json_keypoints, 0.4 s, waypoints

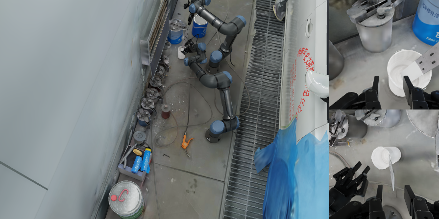R 287 -659 348, 14 46 -88, -27 -84 -48, 31. L 326 -457 170, 54 -39 -74, -59 -81 0, 36. Camera 433 1405 2482, 1 -45 -89, -100 -7 2
{"right": {"points": [269.6, -713.6, 453.1, 293.9, -637.4, 360.0, 280.1, -680.4, 335.4]}, "left": {"points": [260.2, -410.0, 259.1, 309.1, -479.6, 169.8, 342.0, -434.1, 170.1]}}

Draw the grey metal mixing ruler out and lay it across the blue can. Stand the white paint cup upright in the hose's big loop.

{"right": {"points": [282.6, -685.2, 391.7, 305.0, -608.0, 299.0, 292.9, -651.8, 274.0]}, "left": {"points": [299.8, -438.3, 203.9, 348.5, -508.0, 114.7, 381.6, -462.4, 114.9]}}
